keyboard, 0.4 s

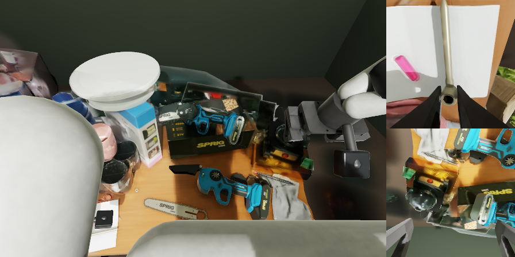R 254 315 282, 1 95 30, -100 1 2, 89. L -321 635 172, 4 100 6, 19 5 -98, 17. Base. Camera 655, 0 72 70, 100 0 0

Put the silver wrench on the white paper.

L> a2 w2 z11
